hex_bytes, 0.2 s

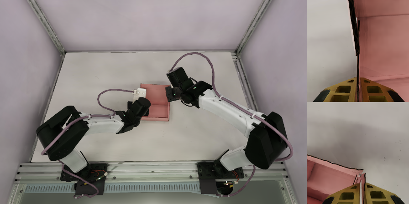R 90 692 448, -18 79 58, 96 2 27, 1. L -60 771 442, 13 53 84, 99 0 -15, 1. Camera 852, 0 87 49, 100 0 0

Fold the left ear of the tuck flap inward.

7FC7E77FE7358078E9FFF7FF82A7FD91D801762FFF
